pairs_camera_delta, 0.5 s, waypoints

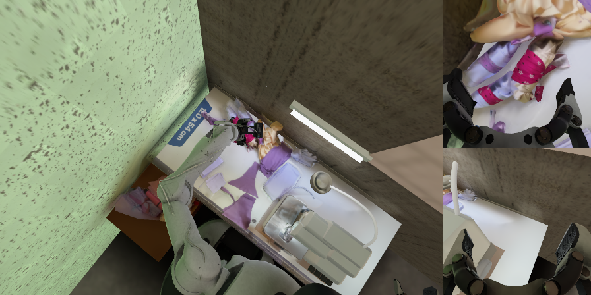R 691 483 923, 19 -89 42, 98 19 -5, 121. L 129 -75 1283, 52 -7 85, -1 100 9, 121. Camera 1330, 0 -18 -98

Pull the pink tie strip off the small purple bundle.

L: position x=-125 y=-78 z=+16 rotation rx=+9.1 ry=-16.5 rz=+2.9
